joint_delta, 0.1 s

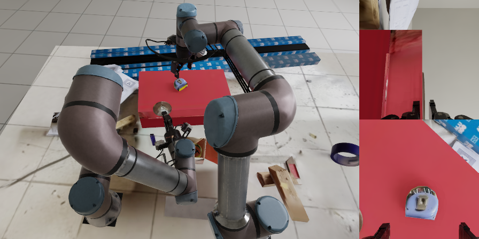R joints 109 -63 66 -94 -90 148, 609 28 257, 1 1 -100, 78 -62 0, 87. L joints 7 -73 128 -54 -17 -90, 418 102 151, 91 41 0, 0 0 100, 14. Camera -153 -9 939, 57 4 -82, 9 -100 2

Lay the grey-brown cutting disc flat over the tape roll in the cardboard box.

R500500500500500500499 L500497499503500500486
